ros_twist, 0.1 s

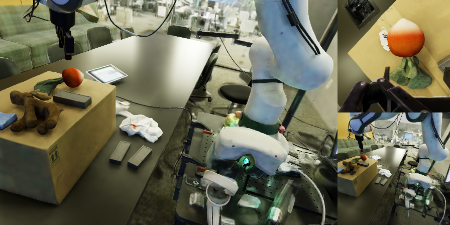R 738 28 421, 21 -17 -96, -76 59 -27, 77. Camera 190 656 678, 16 -84 -52, -95 -27 15

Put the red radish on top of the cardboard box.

twist: {linear: {x: 0.000, y: 0.000, z: 0.000}, angular: {x: 0.00, y: 0.00, z: 0.00}}
gripper: {position: 0.076}
